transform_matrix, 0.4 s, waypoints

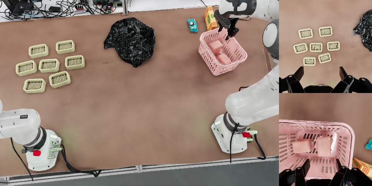R 519 -580 200, 0 -1 -100, 94 35 -1, 69. L 570 498 478, -5 -4 -100, -1 -100 5, 91. Camera -288 -18 1116, 45 -2 -90, -8 -100 -2
right matrix: -0.352 0.936 -0.004 0.519 0.936 0.352 -0.013 -0.580 -0.010 -0.009 -1.000 0.200; gripper: 0.069
left matrix: 0.998 -0.014 -0.053 0.570 -0.016 -0.999 -0.045 0.498 -0.053 0.045 -0.998 0.478; gripper: 0.091

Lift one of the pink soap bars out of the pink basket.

right matrix: -0.365 0.931 0.006 0.520 0.931 0.365 0.002 -0.578 -0.001 0.007 -1.000 0.188
